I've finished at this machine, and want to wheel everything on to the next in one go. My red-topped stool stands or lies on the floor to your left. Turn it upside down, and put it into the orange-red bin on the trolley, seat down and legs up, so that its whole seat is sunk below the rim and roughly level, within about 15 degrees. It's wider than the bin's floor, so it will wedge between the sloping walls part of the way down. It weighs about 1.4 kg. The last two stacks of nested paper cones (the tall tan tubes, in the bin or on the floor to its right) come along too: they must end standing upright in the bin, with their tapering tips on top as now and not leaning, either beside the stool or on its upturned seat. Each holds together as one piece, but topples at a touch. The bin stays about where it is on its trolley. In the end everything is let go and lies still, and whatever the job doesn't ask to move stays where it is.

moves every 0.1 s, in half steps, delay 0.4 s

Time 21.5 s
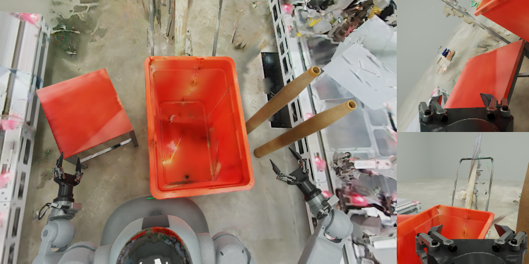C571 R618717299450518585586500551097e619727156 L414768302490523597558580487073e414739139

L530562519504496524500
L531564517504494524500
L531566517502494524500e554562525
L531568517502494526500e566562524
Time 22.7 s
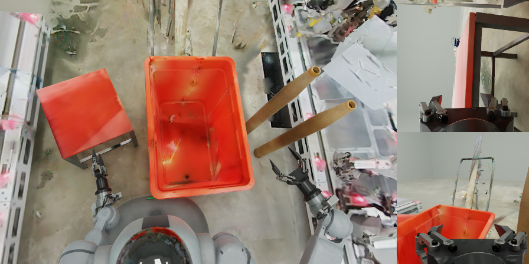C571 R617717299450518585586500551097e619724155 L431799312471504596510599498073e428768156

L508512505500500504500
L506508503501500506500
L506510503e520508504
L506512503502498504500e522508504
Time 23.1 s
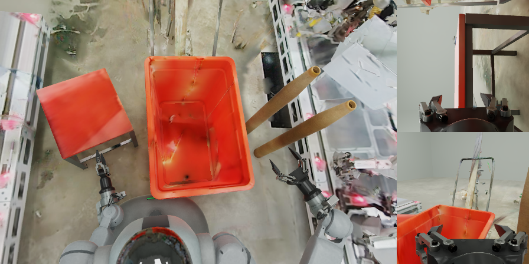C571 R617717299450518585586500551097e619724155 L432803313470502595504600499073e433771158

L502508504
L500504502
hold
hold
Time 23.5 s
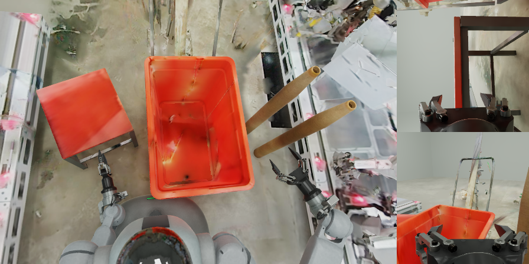C571 R617717299450518585586500551097e619723155 L434805314470501595501600500073e435772159

hold
L494500522500498500500
L486500543500496500500
L478498560500494500500
L474502560500494500500
L477502554500494500500
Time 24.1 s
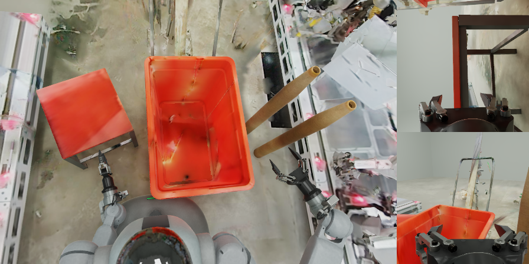C571 R617717299450518585586500551097e619723155 L433806315469500595500600500073e437774160

L485504529
L488502523500496500500
L486504525
L485500529500496502500
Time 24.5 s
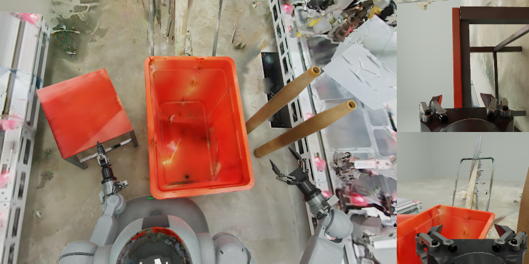C571 R617717299450518585586500551097e619723155 L430806326466500594500600500073e437779169

L488502521
L492502517
L493502515
L491500513
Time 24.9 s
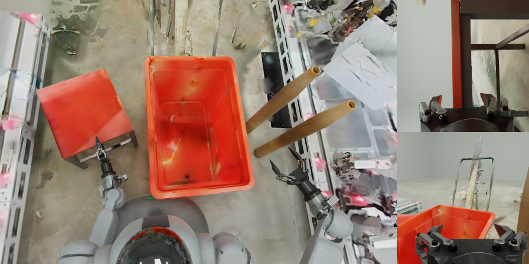C571 R617717299450518585586500551097e619723155 L428806331464500593500600500073e438782174

L491500511500498500500e511506509
L493502511e513506509
L495502512
L493502507
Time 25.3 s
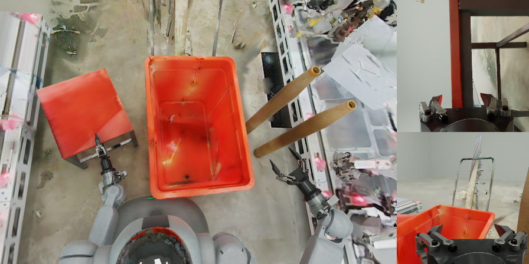C571 R617717299450518585586500551097e619723155 L426806334463500593499600500073e438783177

L496500504500498500460
L496502502500498500460
L498500502500498500460
L498500502500500500460
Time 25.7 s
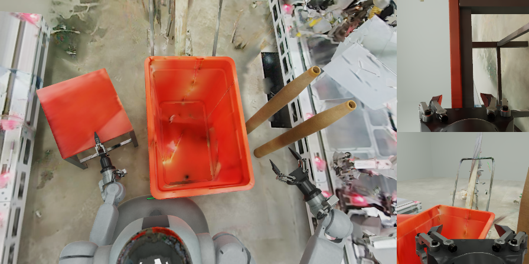C571 R617717299450518585586500551097e619723155 L426806336462500593499600500073e440784179

L498502500498500498467
L498502500498500498467
L498502500500500500467
hold
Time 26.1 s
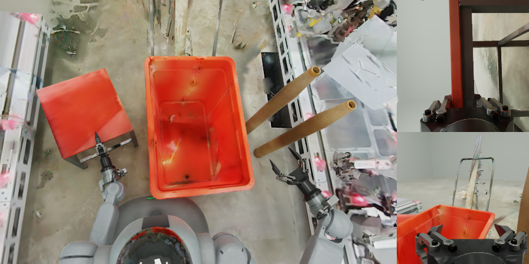C571 R617717299450518585586500551097e619723155 L425806337461499592499600501034e440784180

hold
hold
hold
L495496506498500498490
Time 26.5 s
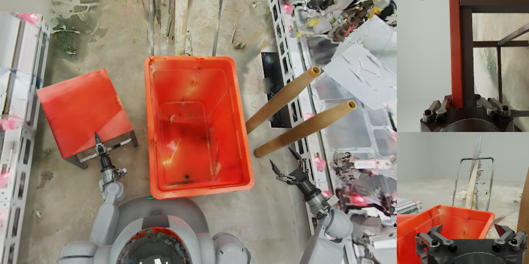C571 R617717299450518585586500551097e619723155 L425806337461500592499600500034e440784180

L493490509496500498490
L493480511494500497490
L495476510492500497490
L510480479494500497490
L527482450
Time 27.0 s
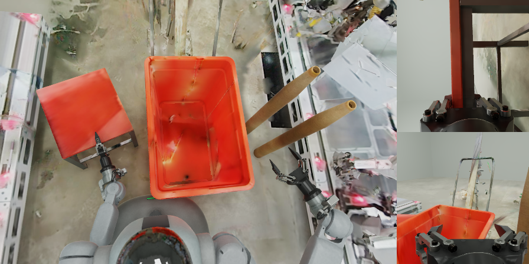C571 R617717299450518585586500551097e619723155 L425806337462500592500600500034e440784180

L535486431e522476434
L535486431500502498490e522470432
L525484450
L509484451502508500490
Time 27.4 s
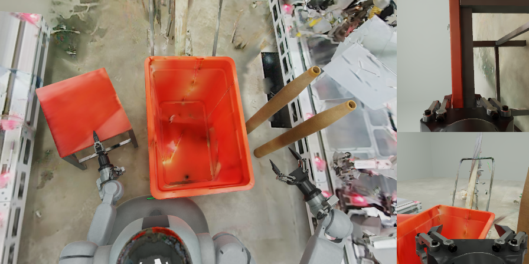C571 R617717299450518585586500551097e619723155 L425804336461506592502600494036e438783178

L498484440502514500490
L493486443502514502490
L485484444502514500490
L480484440502516500490
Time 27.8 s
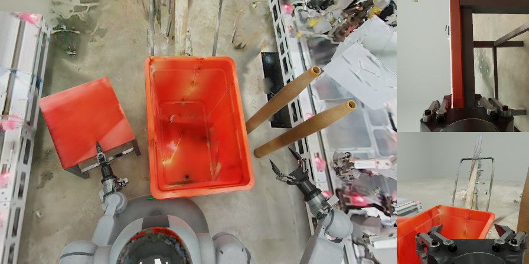C571 R617717299450518585586500551097e619723155 L429804323463508593503600493037e439777166

L477484442502516502490
L475484445502516502490
L469484441504518500490
L473486445502516500490
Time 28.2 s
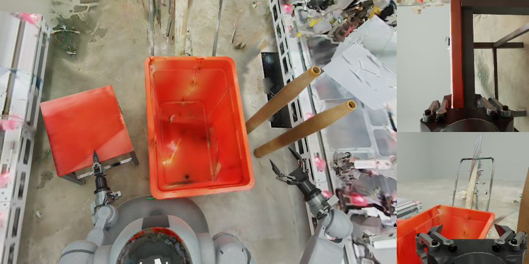C571 R617717299450518585586500551097e619723155 L427804311473508596503600492037e432767154

L471488449502514502490
L470490453502514502490
L472492459502514502490e459446486
L477492468502510502490e465456493
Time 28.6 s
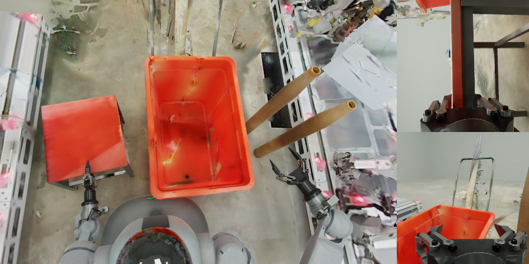C571 R617717299450518585586500551097e619723155 L421803299485508599502600492036e422754145

L482494474500508502490
L486494479500506500490
L490494483502506500490
L491496485
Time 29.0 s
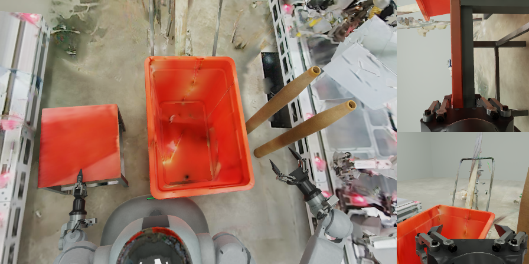C571 R617717299450518585586500551097e619723155 L415802290494507600501600493035e414743141

L493496489500504500490
L495494489
L495496489500504500490
L497496490
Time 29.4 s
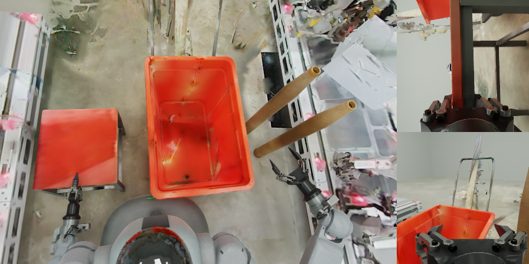C571 R617717299450518585586500551097e619723155 L412802286499507600500600493035e411738140

L495496491
L499496494502502500490
L500498496
hold
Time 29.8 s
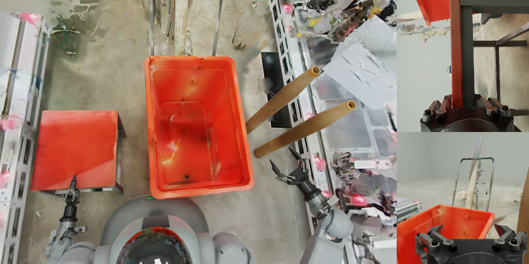C571 R617717299450518585586500551097e619723155 L411802284501508600500600492035e409736140

L502496500
L502494500
L502494500
L502496500
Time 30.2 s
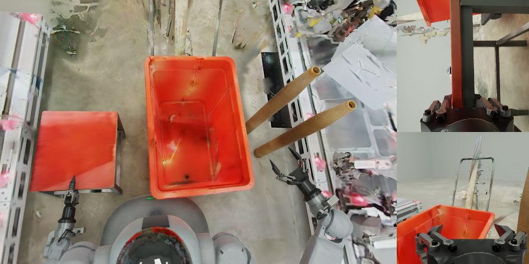C571 R617717299450518585586500551097e619723155 L410802283502507600500600493035e409735140

L502496500
L502496500
L502496500
L502496502
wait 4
L501490510496500500505
L500484520494500499500
L499474534490500499500
L498466542486500501500
L499460552484500501500
L499458558482502500500
L498458562482502498500
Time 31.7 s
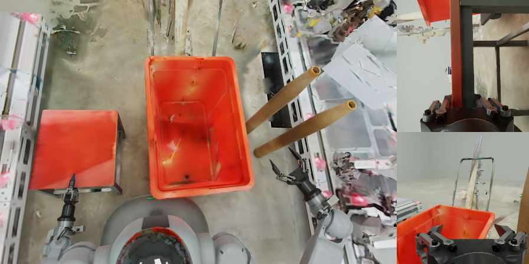C571 R617717299450518585586500551097e619723155 L410799286502510599501599490035e407733140

L498460564482500500500
L500464564484500501500
L500466564484500499500
L498468564484500499500
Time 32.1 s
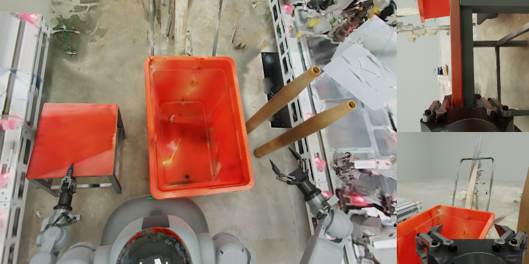C571 R617717299450518585586500551097e619723155 L410791297502522598501598478035e401730144

L498470566482502500500
L498472568482502500500
L498474568484500501500
L498482546490500501500
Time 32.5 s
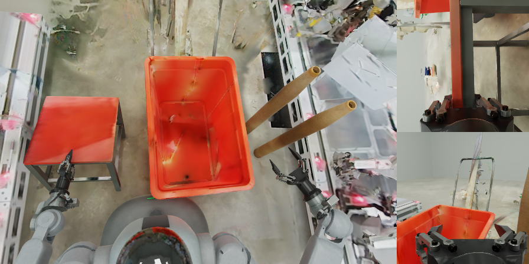C571 R617717299450518585586500551097e619723155 L409784310502534594502594466035e391732153

L498484548488502501500
L494484560484500499500
L494488546490500501500
L494492542490500501500
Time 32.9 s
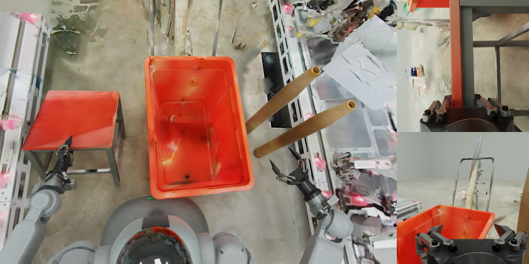C571 R617717299450518585586500551097e619723155 L409779322502545589502589455035e380733169

L493490552486500499500
L493490556488500501500
L492494547490500501500
L492496541490500501500
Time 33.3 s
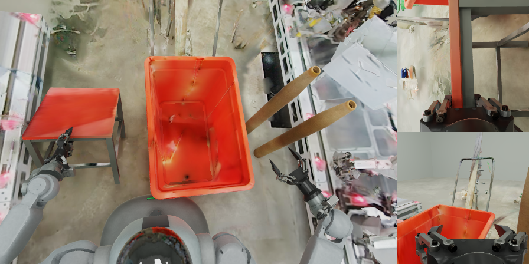C571 R617717299450518585586500551097e619723155 L409776332503552585503585447034e372729184

L491498535490500501500e485326595
L489500529492500503500
L487502527491500505500
L489500533492500503500
